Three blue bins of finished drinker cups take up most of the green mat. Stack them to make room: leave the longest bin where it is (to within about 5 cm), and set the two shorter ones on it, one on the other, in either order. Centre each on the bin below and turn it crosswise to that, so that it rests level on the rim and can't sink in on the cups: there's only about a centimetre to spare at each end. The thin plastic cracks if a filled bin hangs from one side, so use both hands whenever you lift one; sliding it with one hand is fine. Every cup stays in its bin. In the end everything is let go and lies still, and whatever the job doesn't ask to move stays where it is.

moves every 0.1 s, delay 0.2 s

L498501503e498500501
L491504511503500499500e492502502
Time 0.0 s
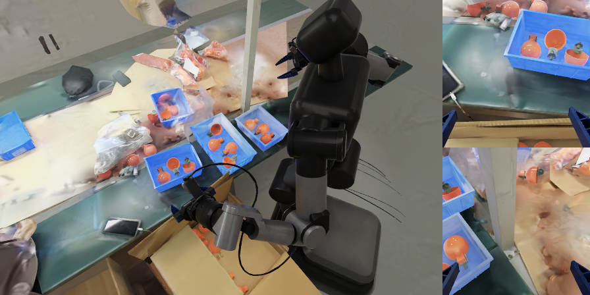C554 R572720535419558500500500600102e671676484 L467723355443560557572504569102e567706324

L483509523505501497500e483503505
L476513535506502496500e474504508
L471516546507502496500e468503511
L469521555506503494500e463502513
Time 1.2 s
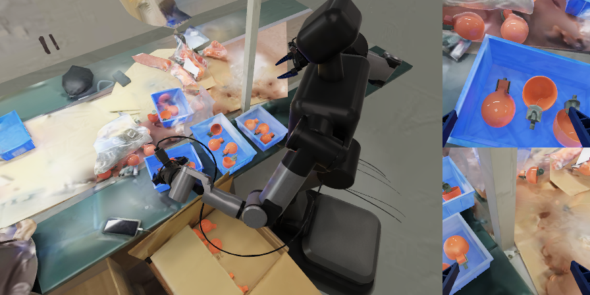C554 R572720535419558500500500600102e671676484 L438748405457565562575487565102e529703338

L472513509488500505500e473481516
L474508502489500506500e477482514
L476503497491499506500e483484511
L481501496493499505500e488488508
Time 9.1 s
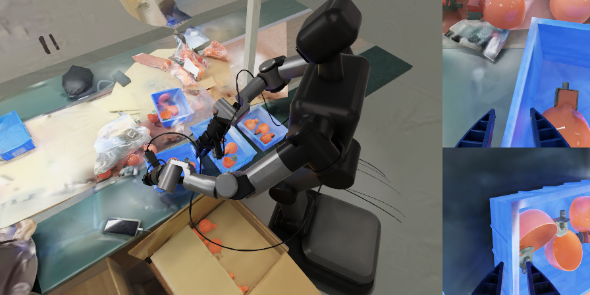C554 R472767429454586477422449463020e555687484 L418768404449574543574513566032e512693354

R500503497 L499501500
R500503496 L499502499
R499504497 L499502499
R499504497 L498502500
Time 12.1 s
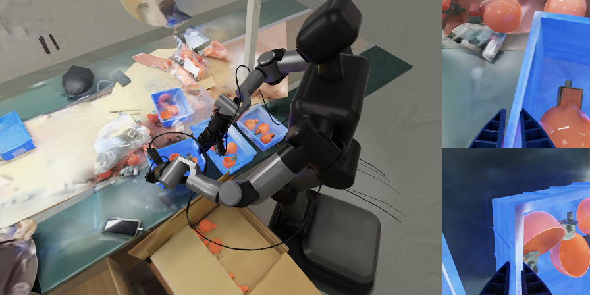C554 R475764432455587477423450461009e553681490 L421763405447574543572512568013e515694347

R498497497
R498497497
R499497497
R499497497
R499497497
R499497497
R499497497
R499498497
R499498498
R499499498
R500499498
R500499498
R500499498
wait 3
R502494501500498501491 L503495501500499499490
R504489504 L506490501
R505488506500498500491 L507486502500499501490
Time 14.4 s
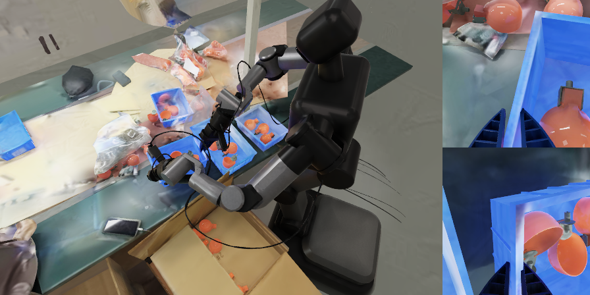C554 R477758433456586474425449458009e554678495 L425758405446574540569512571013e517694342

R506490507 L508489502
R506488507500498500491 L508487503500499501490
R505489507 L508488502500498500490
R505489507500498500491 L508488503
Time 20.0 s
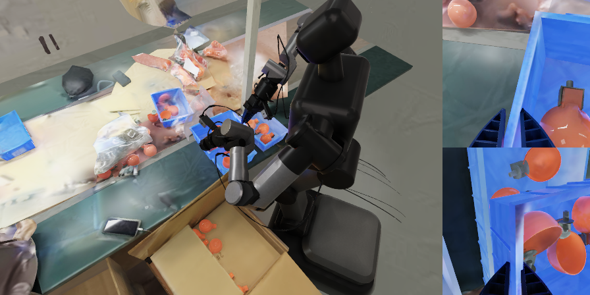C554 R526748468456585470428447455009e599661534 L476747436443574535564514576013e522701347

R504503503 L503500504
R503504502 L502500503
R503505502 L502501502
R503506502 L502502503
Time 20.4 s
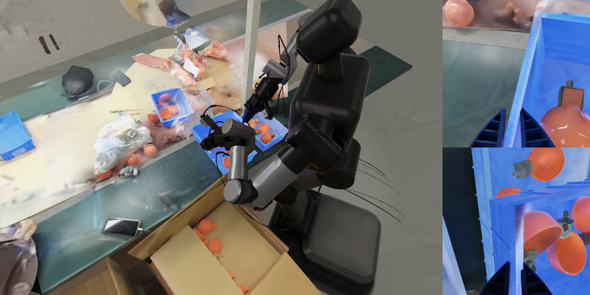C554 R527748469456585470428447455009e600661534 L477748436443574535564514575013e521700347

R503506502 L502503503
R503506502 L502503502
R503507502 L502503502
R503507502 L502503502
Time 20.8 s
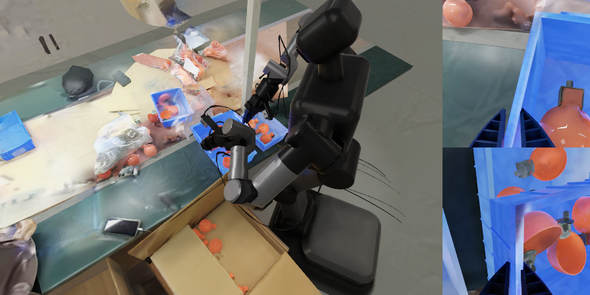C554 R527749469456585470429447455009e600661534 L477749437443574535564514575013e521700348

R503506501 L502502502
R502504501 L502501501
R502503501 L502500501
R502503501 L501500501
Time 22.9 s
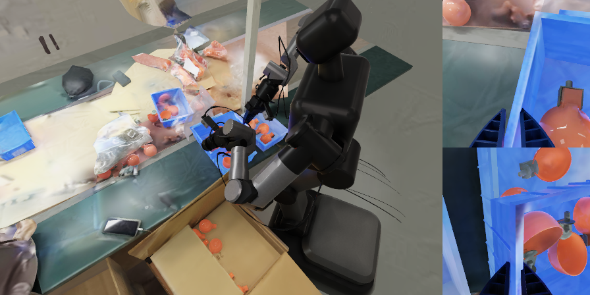C554 R528751469456584470429446455015e601662534 L478750437443574536565514575017e522701348

R500500502 L497499498
R502494503 L497493498
R504489504 L497487499
R503486506 L495483500
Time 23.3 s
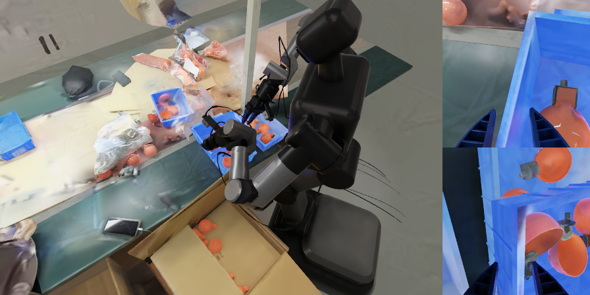C554 R529750469456585470428447455031e601661534 L479750438444574536565513575031e521701348

R501489505 L495486499
R500488504 L495486499
R500486503 L496484498
R499485503 L495482499e489489501
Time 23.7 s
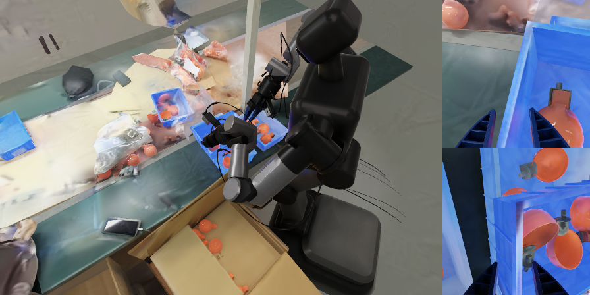C554 R531747470457585470428447455031e603658535 L480745438444574536565513575031e520700349

R499488503 L495486499e489489501
R499493503 L495492498
R498497503 L496497498
R498499502 L496499498
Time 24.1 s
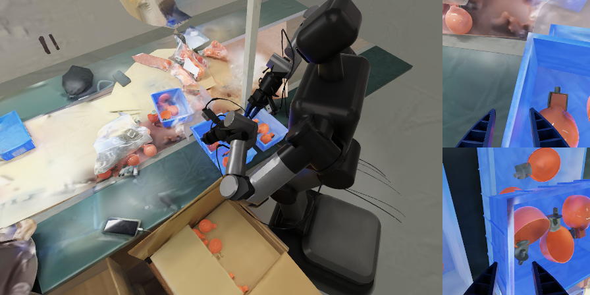C554 R531742470456585470428447455031e604654536 L479740439444574536565513575031e517697350

R498499502 L496499498
R498499502 L496499498
R498499502 L496498498
R498499502 L496498498
R499499501 L496498498
L496499498
L497499499
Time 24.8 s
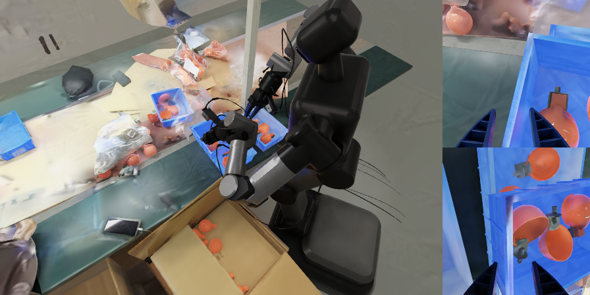C554 R531742471456585470429447454031e604654536 L479740439443574536565513575031e517697349

L497499499
L497498499
L497498499
L497498499
L497499499
L497499499
L497499499
L498499499
L498499499
L498499499
L498499499
hold
R504504505500500499500e503498500
R515513518503499496500e511495501
R532525535506499492500e520493501
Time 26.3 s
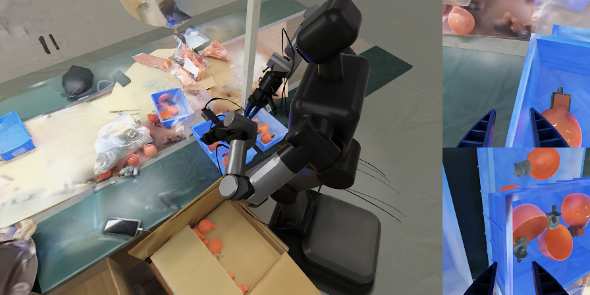C554 R531741471456585470429447454031e605653536 L479740438443574536565514575031e517697349

R545532546508499489500e527489500
R555533552509499488500e529485499
R561530551508499487500e529483497
R562525546507499487500e525482496
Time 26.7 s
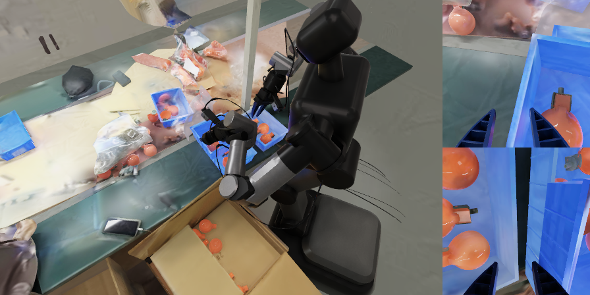C554 R544751485466591477426459447031e612650536 L479740438443574536565514575031e517697349

R550517536506498490500e518484496
R533510522503499494500e511490497
R515505509501500497500e505496499
R505502503
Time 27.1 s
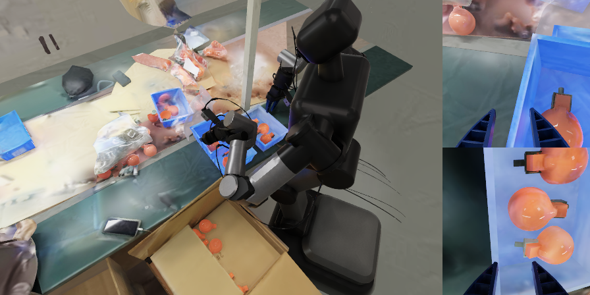C554 R566760503482597485423477441031e621644535 L478740438443574536565514575031e517697349

hold
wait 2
L514499509501503497500e498499504
L550496530504511490500e494497513
L596493546506519482500e490495524
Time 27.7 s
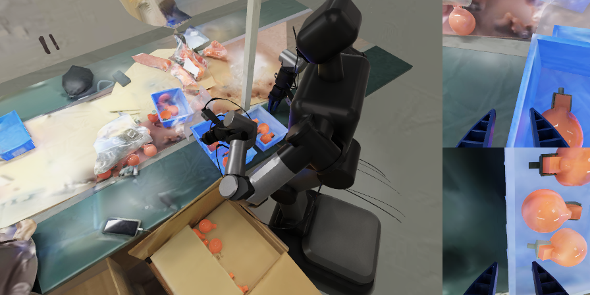C554 R567760503483597486423478441031e622643535 L480739439444575537566513574031e516696351

L625490542505525477500e488492531
L631490522501527477500e488490531
L611492500497524482500e490490527
L571495492496516490500e494493519
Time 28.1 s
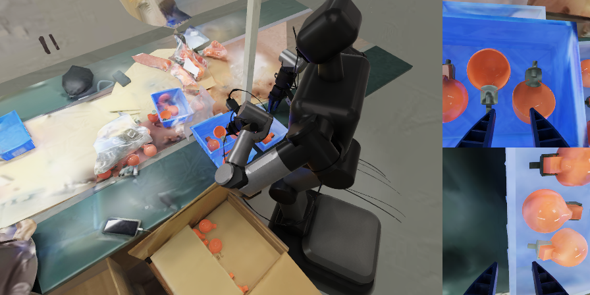C554 R567760503483597486423478441031e622643535 L526736455484583553585484550031e512694359

L528498495498506496500e498497508
L506500498
hold
hold
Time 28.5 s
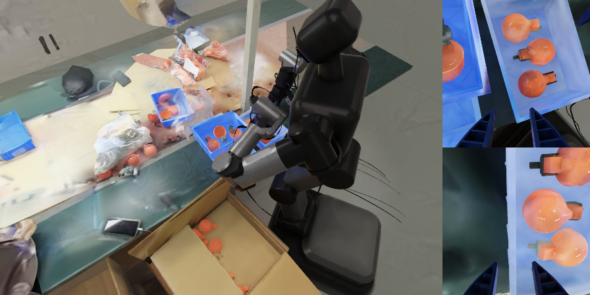C554 R567760503483597486423478441031e622643535 L544735453499585552590478538031e510692365

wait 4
R500501500 L501506501
R500503500 L502512502
R499504500 L502515502
R500505500 L502515503
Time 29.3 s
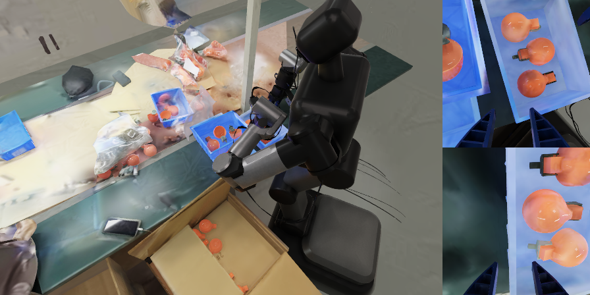C554 R567761503483597486423478441031e622643535 L544736454499585552590477538031e511692365

R501505500 L502515503e513516496
R501505499 L502515502e515518495
R500504499 L503515502
R500504500 L502514502
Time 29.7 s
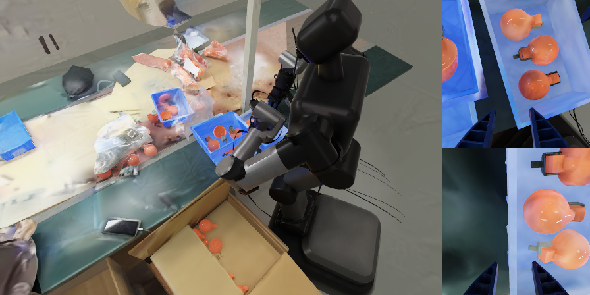C554 R567763503482597486423478441031e621645535 L545743455499585552590477538031e514697364

R501505500 L502515502
R501505500 L502515502e513513496
R501505499 L502515502e515514496
R500504500 L503515502
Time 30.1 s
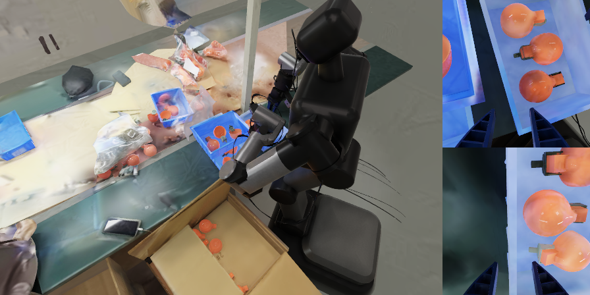C554 R567764503482597486423478441031e621647535 L545748456499585552590477538031e517700363

R500504499 L502514503
R500505500 L503515502
R501505500 L502515502
R501505500 L502515502e514511497
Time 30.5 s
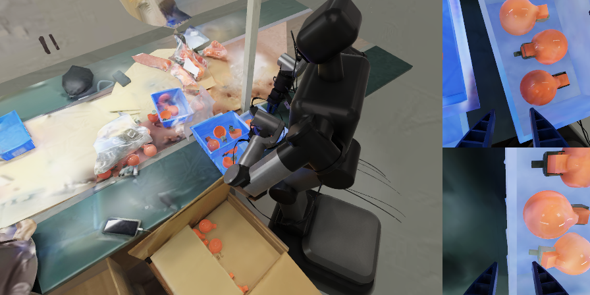C554 R566766503482597486423477441031e620648535 L546754457499585552589477538031e522704361

R501504499 L502514502e515511497
R501504499 L502513502
R500504500 L501511502
R500503500 L502510502
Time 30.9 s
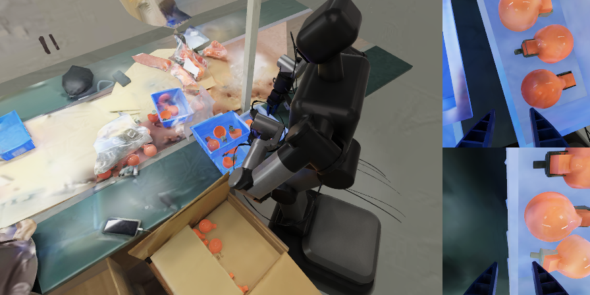C554 R566768503482597486423478441031e620650535 L547760458499585552589477538031e526707361

R501503499 L502510502
R501502499 L502508501e509506498
R501502500 L502507500e509506498
R501503501 L501506501
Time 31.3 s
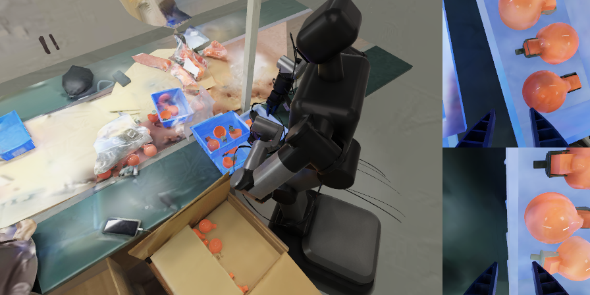C554 R566768503482597486423477441031e620651535 L547763459499585552590477538031e527708361

R501503500 L501506501
R500502499 L502506501
L502506501
R501501500 L501505501
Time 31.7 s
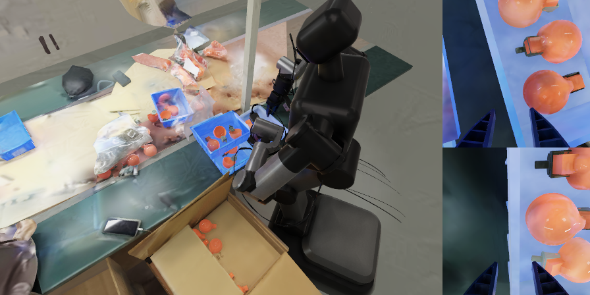C554 R566769503482597486423477441031e620652535 L548766459499585552589477538031e529710360

R501502500 L501505500
R501502500 L501505500
L501504501
R501501500 L501504501
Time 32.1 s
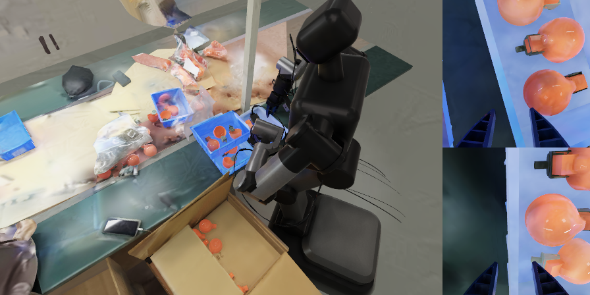C554 R566770502482597486423477441031e619652535 L548767459499585552589477538031e530710360

R501502500 L502504501
L502504500
L501504500
R500501500 L501504500
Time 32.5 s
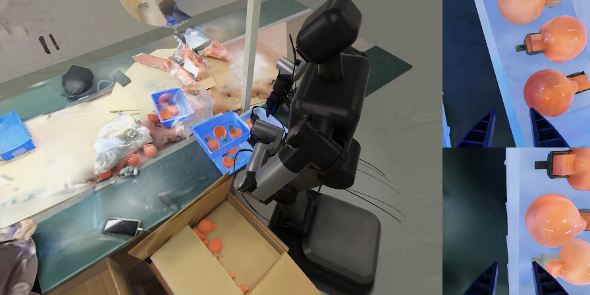C554 R566770503482597486423478441031e619653535 L548769460499585552589477538031e531710361

L501504501e506504499
R500501500 L501504501e507504499
R500501500 L500504501
L500502501
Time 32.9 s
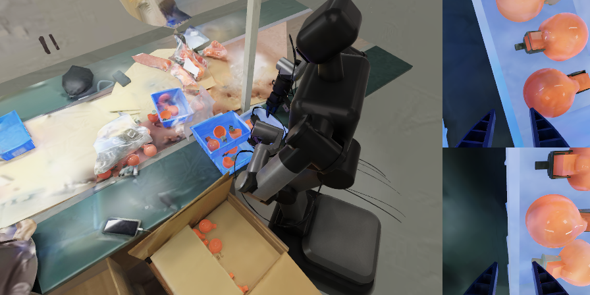C554 R566771502483597486423478441031e619653535 L548770460500585552590477538031e532711360

hold
hold
hold
R500500500500500500468 L500500500500500501469
R500500500500500500468 L500500500500500500469
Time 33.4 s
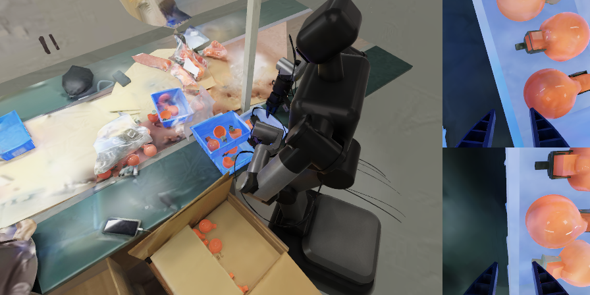C554 R566771502483597486423478441031e619653535 L548771460500585552589477538031e533711360

R500500500500500500483 L501500499500500500484
R499499500500500500495 L501500499500500500492
R499499500500500500495 L501499500500500500492
R499499500500500500495 L501499500500501500492
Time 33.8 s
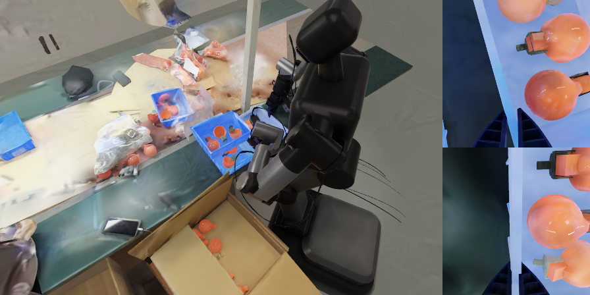C554 R566771502483598486422478441005e619653535 L548771460499585552590478538009e533712360

R498493499 L500494499
R497487499 L499488499
R495484500 L497484500
R494483500 L497484500
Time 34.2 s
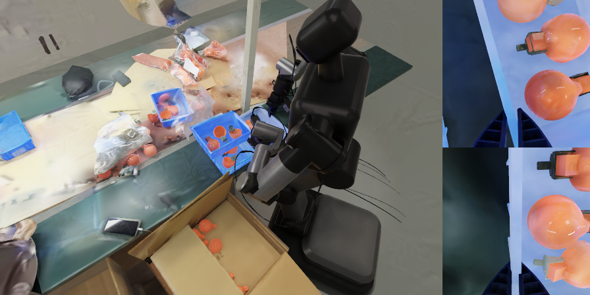C554 R566769502484598486422479441005e619652535 L548769459499586552590478538009e532711360

R494483500 L497485500
R495488501 L498489500
R496494501 L498495500
R497497501
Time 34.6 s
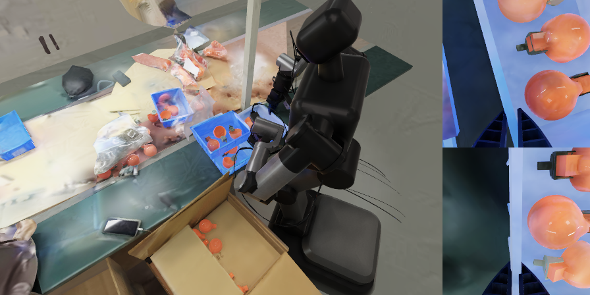C554 R565764501484598486422478441005e620648535 L547764459499585552590478538009e530710360

R497498501
R497498501
R498498501
R498498502
R498498502
R498498502
R498498501
R498498501
R498499501
R498499501
R498499501
R498493501 L499494500
R497487501500501501495 L498488500
R497485501 L498485501
R498485501 L498486500
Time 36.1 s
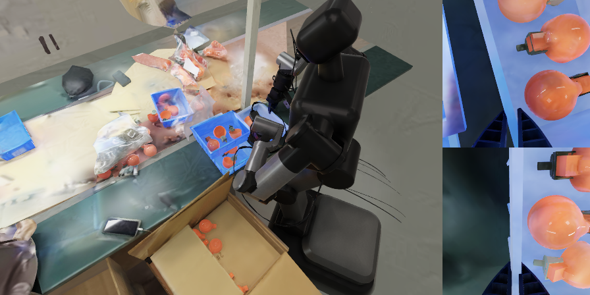C554 R565761501483598486422478442005e620646535 L547761459499585552590478538009e529709361

R498485500 L498486500
R498488500 L498489500500501500492e489492504
R497488501 L498488501e487491505
R497486501 L498487501
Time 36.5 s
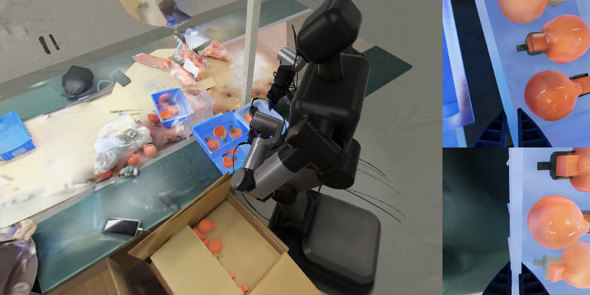C554 R565756501483597486421478442005e621642535 L546756459500585552590477537009e527708362

R497485501501501501495 L498486501
R497484501 L497486501500501500492
R497484501 L498485501
R497487502 L498488501e488490505
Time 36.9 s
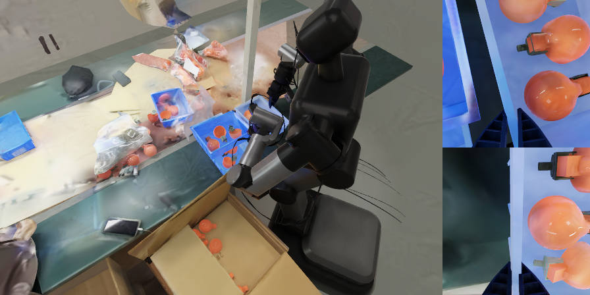C554 R564751501483597486421478443005e622638534 L545750459500585552590478537009e523705364

R497488501500501500495 L498489501500501500492e486488505
R497486501 L497487500
R496484501 L497486500
R496485501 L497486501500501500492
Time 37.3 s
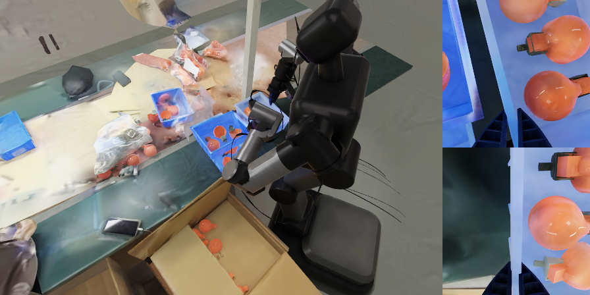C554 R564746501483598486420478444005e623634533 L544745460501585552591477536009e519702366

R496485501501501501495 L497486501e486485505
R496487501 L497488500500501500492e485484504
R495488500 L496489499
R494487499 L495488498500502500492
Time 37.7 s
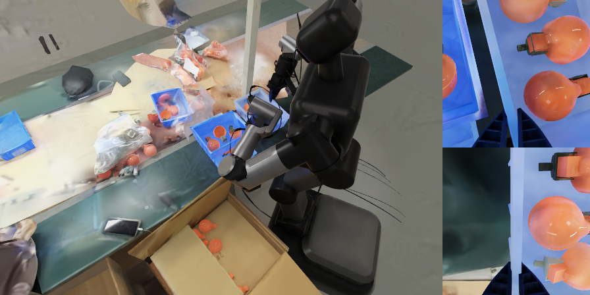C554 R563739501482598486419478445005e625630532 L542739460501585552591477535009e515697367

R493486498 L494487498
R493486499500501501495 L494487498e487482501
R493486499 L495487498e485479502
R494488499 L495490499
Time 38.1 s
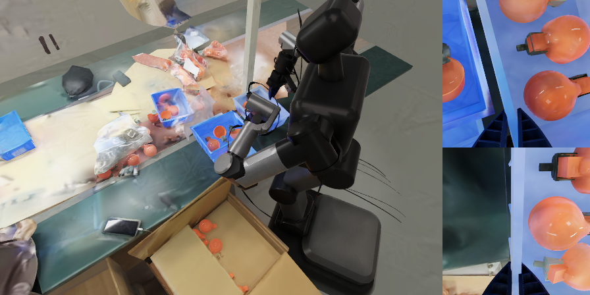C554 R561734500483597486419478446005e625628532 L540734459503585552591477534009e511692367

R491491498 L493493497
R488492495 L491494494
R486492494 L489493493e489481491
R486492494 L489493493e488478491
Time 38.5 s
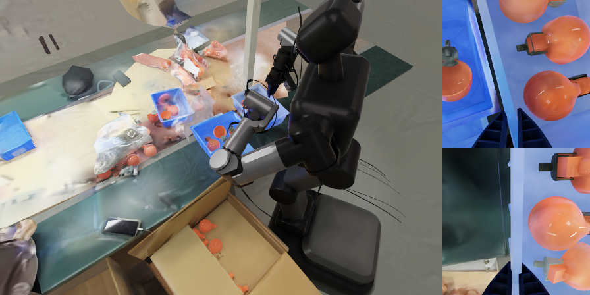C554 R559731499482597486419478446005e625627531 L538730458502585552592477533009e507687366

R486492494 L488493493
R490494496 L491495495
R488496496 L491497494
R487497494 L489498493499500500492e495486490
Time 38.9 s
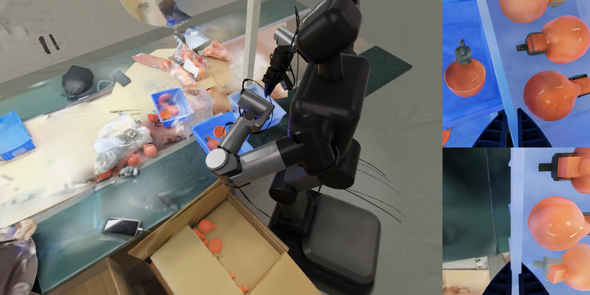C554 R554728496482597486419478446005e620631533 L533727455502585552592477533009e504680361

R486497493 L488498492e494484489
R485497493 L488498492
R485497493 L488499492
R487497495 L490499494
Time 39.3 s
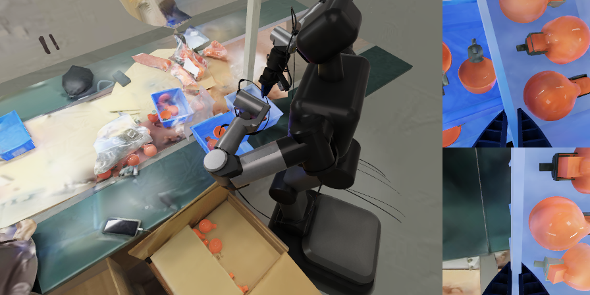C554 R550727493482597486419478446005e617634535 L529726452502586552592477533009e502676357

R487498495 L490499494
R486498494 L489500492
R485498493 L488500492e498487488
R485498494 L488500492e498486489
